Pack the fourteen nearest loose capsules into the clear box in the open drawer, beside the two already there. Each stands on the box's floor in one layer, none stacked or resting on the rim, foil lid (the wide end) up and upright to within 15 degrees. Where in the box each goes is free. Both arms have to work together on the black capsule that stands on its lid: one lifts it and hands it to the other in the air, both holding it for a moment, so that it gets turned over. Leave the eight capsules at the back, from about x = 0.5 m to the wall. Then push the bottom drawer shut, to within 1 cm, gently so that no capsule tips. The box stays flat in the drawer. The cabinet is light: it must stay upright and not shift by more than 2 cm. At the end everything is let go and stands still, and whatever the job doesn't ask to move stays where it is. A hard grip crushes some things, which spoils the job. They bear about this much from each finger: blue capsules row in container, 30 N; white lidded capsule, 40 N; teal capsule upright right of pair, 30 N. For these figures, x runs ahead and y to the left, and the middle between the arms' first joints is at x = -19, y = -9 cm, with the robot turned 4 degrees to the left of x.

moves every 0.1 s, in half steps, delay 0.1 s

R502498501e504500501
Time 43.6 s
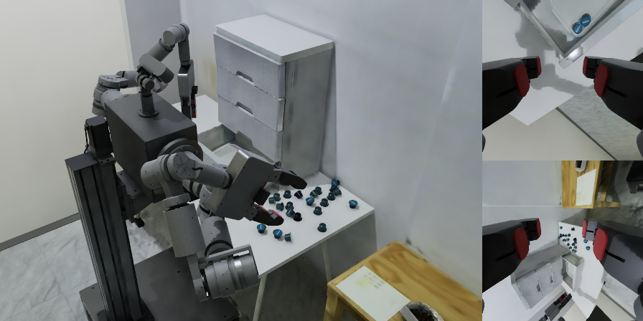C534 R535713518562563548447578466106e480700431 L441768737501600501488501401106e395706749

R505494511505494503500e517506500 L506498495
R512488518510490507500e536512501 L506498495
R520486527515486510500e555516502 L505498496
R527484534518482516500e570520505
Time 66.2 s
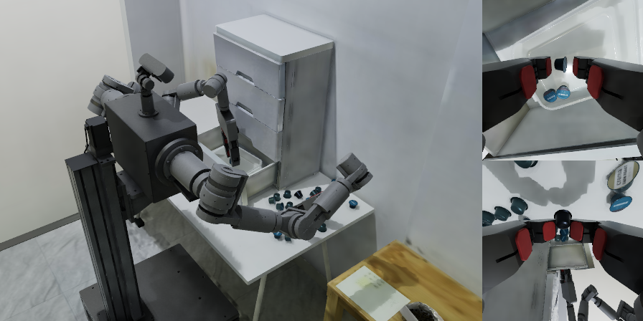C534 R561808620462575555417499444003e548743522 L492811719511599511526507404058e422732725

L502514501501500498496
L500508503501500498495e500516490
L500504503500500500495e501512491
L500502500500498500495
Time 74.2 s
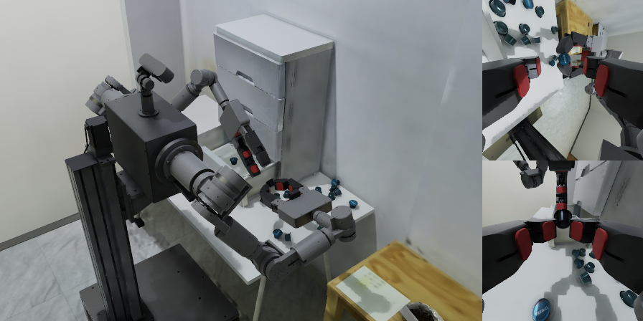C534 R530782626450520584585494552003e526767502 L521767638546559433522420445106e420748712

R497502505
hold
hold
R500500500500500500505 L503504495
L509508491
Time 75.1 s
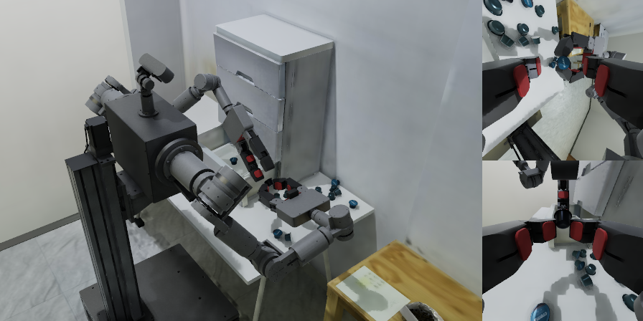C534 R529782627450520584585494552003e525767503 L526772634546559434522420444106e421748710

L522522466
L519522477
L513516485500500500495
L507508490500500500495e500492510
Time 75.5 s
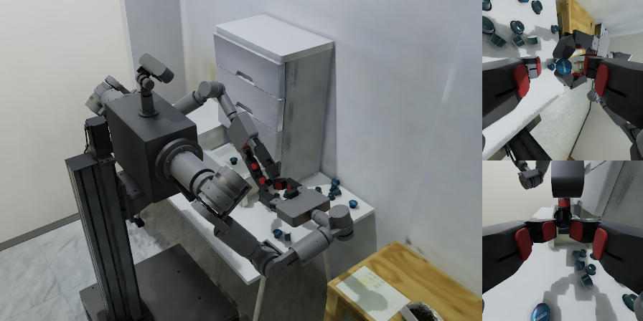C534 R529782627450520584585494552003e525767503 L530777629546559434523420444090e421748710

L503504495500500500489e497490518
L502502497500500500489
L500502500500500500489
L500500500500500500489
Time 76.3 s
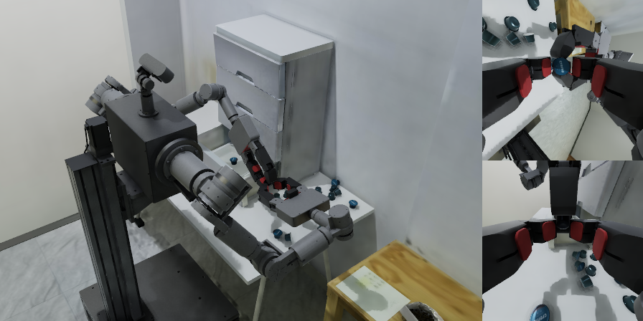C534 R529782627450519584585494552003e525768503 L531778627546559434522420444032e421746712

L502504497500500500489
L501500498500500500493
L500500500500500500495
L500500500500500500495
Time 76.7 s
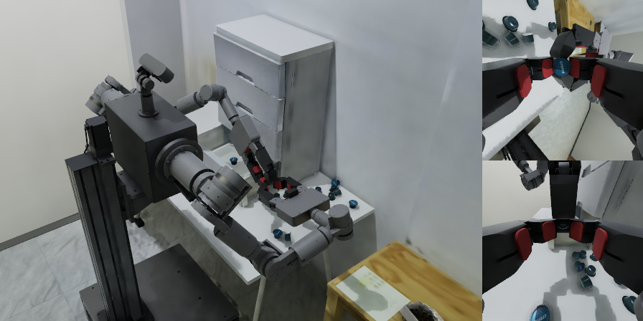C534 R529781627450519584585494552003e525768503 L531778626546559433522420444017e422746712

L499500502500500500495
L500500500500500500505
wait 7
R501500498
R503498495500500500540
R505498493500500500540
R506498492500500500540 L500500500500500500505
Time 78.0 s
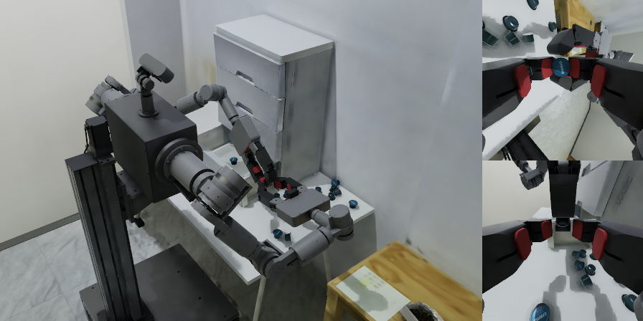C534 R530782627450520584585494552040e525767503 L531778626546559433522420444008e421746712

R503496492500500500540 Le498492513
R503496492500500500540 L494492508e495490521
R505496493500500500524 L490486517
R521496481504498488509 L477474535
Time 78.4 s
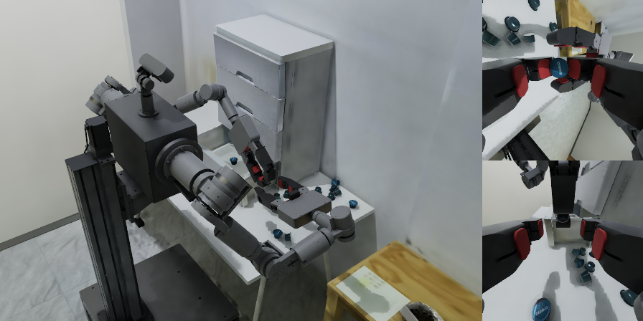C534 R531782625450520584585495552102e526767502 L530778628546559434523420444003e421744715

R538496468509496474500 L465460549
R553504477515492447500 L455462571509502504500
R559512490522488425500 L449470586519504508500
R562518502525482410500 L447486599529506511500
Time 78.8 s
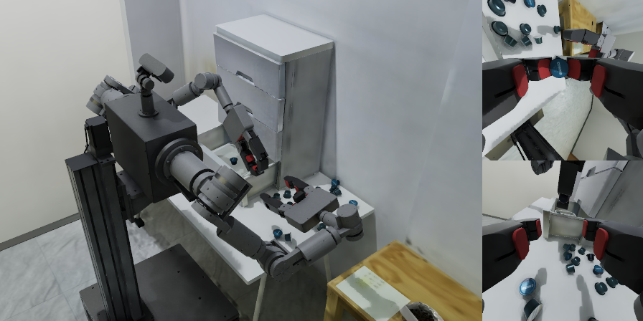C534 R540783620454529584574460554106e530764501 L522770642543565437524424439003e419736723

R565522509525478403500 L444502607537508517500
R565522512522474400500 L443512614541508519500
R565524512518470402500 L443518614543508518500
R564522514515466403500 L447534609545510520500
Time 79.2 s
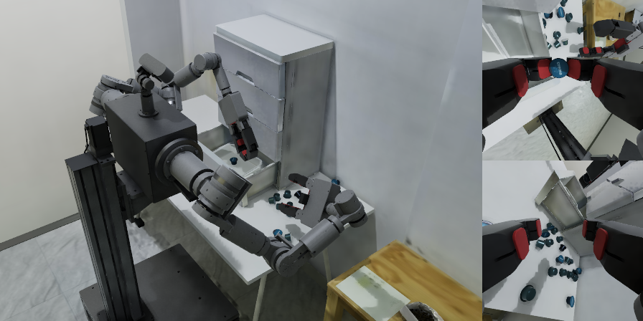C534 R554789622464545582516417553106e535760503 L510772665531584456528448419003e423720728

R564524514512462403500 L450546605545510520500e531456478
R564524514511458405500 L453560601545510520500e532482469
R563522511508454405500 L453568597547510521500
R563522511502450408500 L458572590543508518500
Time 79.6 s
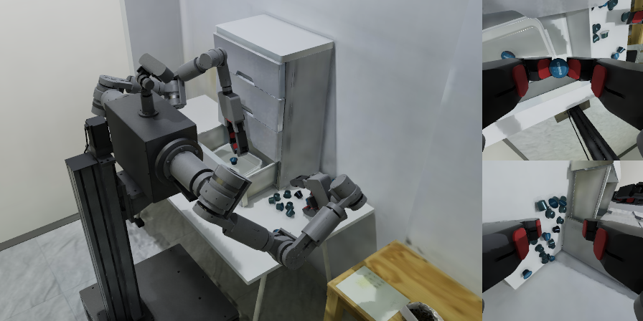C534 R566793624475558578451423542106e539756506 L500782684517597481527477407003e428712725

R564524514499448408500 L464574582537508517500e522528466
R563524515497446414500 L477572557525506513500e514550466
R560528513494446419500 L486572534514504508500
R544530517494458439500 L496552517506502502500
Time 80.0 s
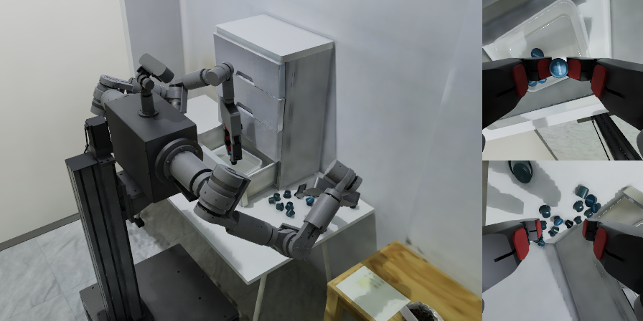C534 R579799626489571570404473512106e543751510 L494797699505600503524502403003e432717719

R531536519496470458500 L500534507e498536486
R514532515498484479500 L500516503e503528482
R503522510499494494500 L500506500
R498510506
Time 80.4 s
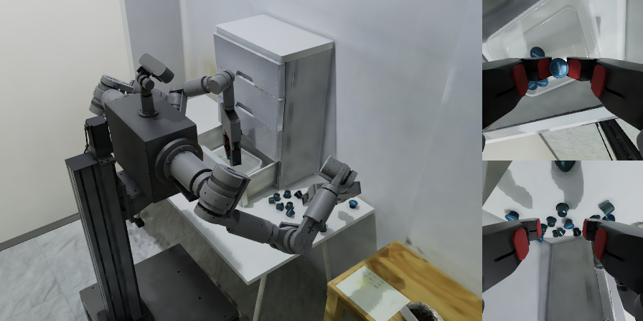C534 R585805629495575566400499494106e544750513 L493803700504600505523504403003e431723717

R498502503
hold
hold
R498506503 L500506500
R499514504 L501510498
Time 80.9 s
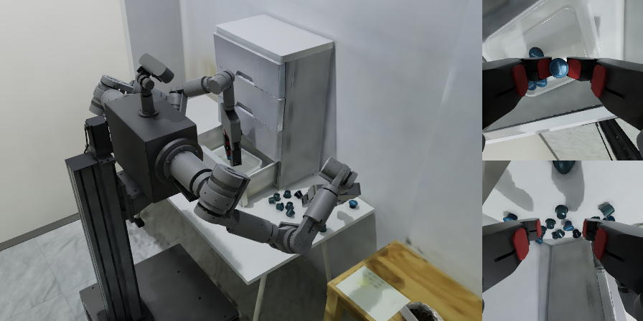C534 R585806630495575566400499494106e544750514 L493803700505600505523503403003e431724717

R500526510 L502518497
R499536512 L503528495
R498538513 L503534495e499526484
R498536513 L502534497e499528484
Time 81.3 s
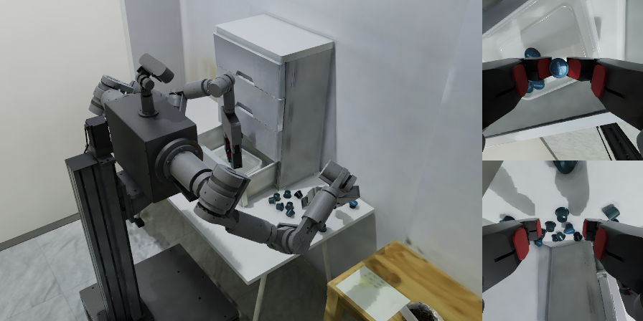C534 R585812632495575566400499494106e543752515 L494808700505600505523504403003e431726716

R498528513500500500495 L501530498
R499520509500500500495 L502526501
R498510506500500500492 L502518501
R498506503500500500492 L502512501
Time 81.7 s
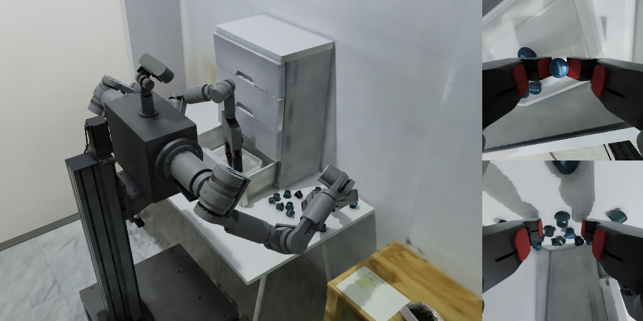C534 R585817633495575566400499494069e541753516 L494813699505600505523503403003e430730715

R498504503500500500492 L500504514
R498502503500500500492 L499500526
R499502504502500501492 L498500538
R500504503502500501492 L498498545
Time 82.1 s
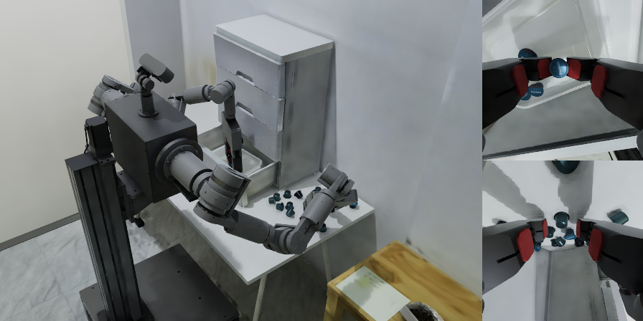C534 R585818634495575566400499494036e541753516 L494814703505600505522503403003e429730717

R498504503500500500492 L497498552
R498502503500500500492 L498498555504500498500e486506517
R499502504500500500492 L498498548509500491500e477524515
R499504504500500500492 L498500540512500486500
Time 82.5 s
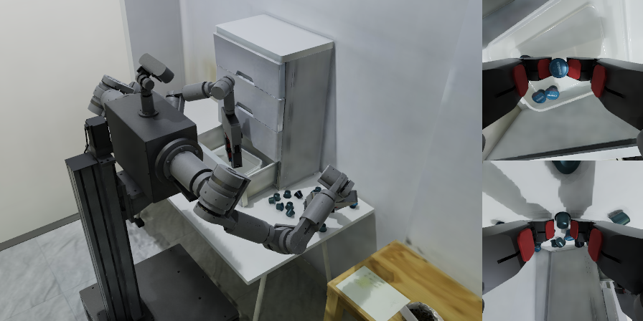C534 R585818634495575566400499493028e541753517 L494813713508599507522505403003e426731720

R498502503500500500492 L498502528509498491500
R498500503500500500495 L498502520503498495500
R499500502500500500495 L503500507498488499500
L505500496496476499500
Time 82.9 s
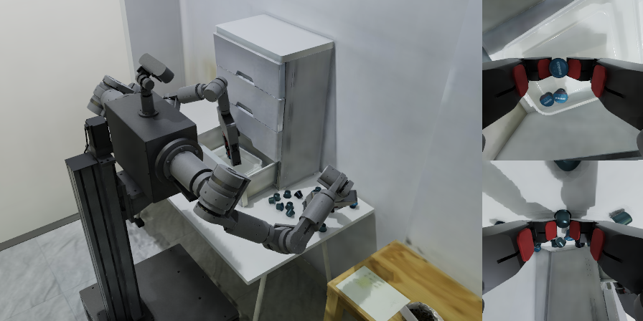C534 R585819635495575566400499494007e541753517 L494814718512599511525508403003e422734722

R498494499 L508500489493464500500e517506476
R500488497 L509500487491458499500
R500474490500500500506 L507500493494468498514
R500462486 L503498500498478499506
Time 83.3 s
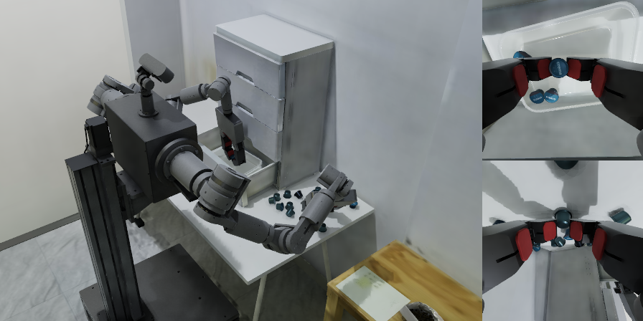C534 R584817634495575566400499493003e541753516 L495813716510599509550503414010e425735719

R502458484 L499498502500490500507
R502458484
R501470488 L500500500500500500518
R500480493 L500500500500500500519
